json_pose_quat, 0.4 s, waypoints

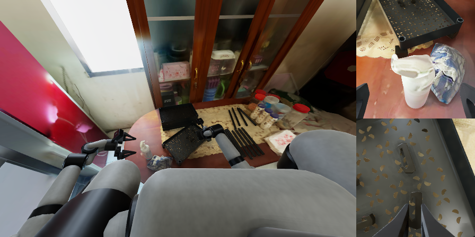R 506 -94 62, 49 19 -85, 37 -93 0, 11. L 351 317 173, 26 -83 -50, -95 -30 0, 89. Base. Camera 65 60 691, 70 1 -72, 1 -100 0
{"right": {"position": [0.506, -0.094, 0.062], "rotation": [0.052, -0.945, -0.180, -0.267], "gripper": 0.011}, "left": {"position": [0.351, 0.317, 0.173], "rotation": [0.297, 0.699, -0.511, 0.403], "gripper": 0.089}, "base": [0.000, 0.000, 0.000]}

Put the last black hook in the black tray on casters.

{"right": {"position": [0.507, -0.094, 0.052], "gripper": 0.000}, "left": {"position": [0.351, 0.316, 0.173], "rotation": [0.296, 0.698, -0.512, 0.403]}, "base": [0.000, 0.000, 0.001]}
